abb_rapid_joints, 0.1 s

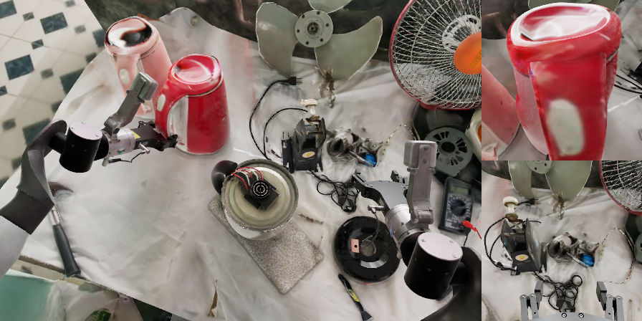R joints -7 18 -1 -125 26 61 -8, 463 -225 211, 80 13 -59, 15 -99 -2, 71. L joints -19 50 29 -89 -42 40 -15, 528 264 120, 60 -35 -71, -50 -86 0, 36. Camera 129 1 901, 42 8 -91, 18 -98 0
T_ROB_R: MoveAbsJ [-7.2,17.7,-0.6,-124.9,25.6,61.0,-7.5], vmax, fine, tool0;
T_ROB_R: g_MoveTo 70.6;
T_ROB_L: MoveAbsJ [-19.2,49.8,29.4,-89.0,-41.5,40.2,-15.4], vmax, fine, tool0;
T_ROB_L: g_MoveTo 36.4;

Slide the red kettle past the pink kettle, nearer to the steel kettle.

T_ROB_L: MoveAbsJ [-19.3,49.7,29.5,-88.9,-41.5,39.8,-15.5], vmax, fine, tool0;
T_ROB_L: g_MoveTo 0.0;
